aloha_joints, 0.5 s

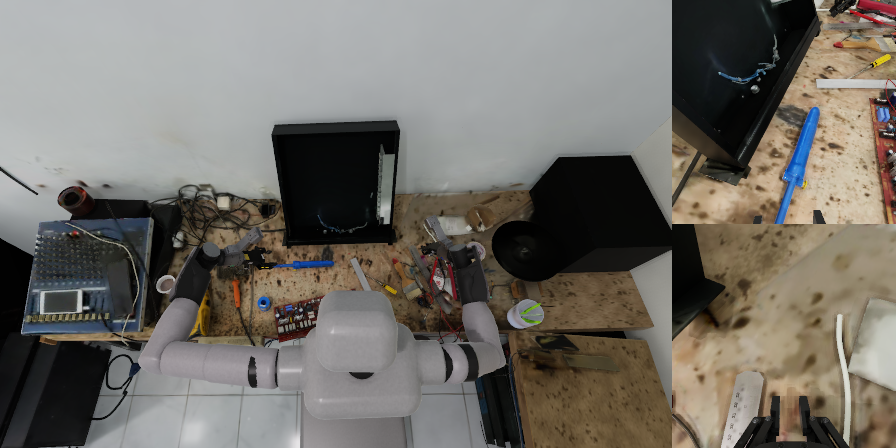R joints 10 38 -7 -88 13 54 31, 508 -320 36, 53 21 -82, 37 -93 0, 17. L joints -36 76 54 -87 -42 9 -56, 432 301 130, 28 -64 -72, -91 -41 0, 49. Camera -112 46 1345, 49 0 -87, -2 -100 -2
[-0.634, 1.328, 0.940, -1.524, -0.728, 0.161, -0.973, 0.70, 0.169, 0.665, -0.118, -1.531, 0.231, 0.941, 0.540, 0.24]

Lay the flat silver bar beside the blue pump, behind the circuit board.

[-0.634, 1.328, 0.940, -1.524, -0.728, 0.161, -0.973, 0.71, 0.161, 0.646, -0.128, -1.501, 0.227, 0.899, 0.527, 0.23]
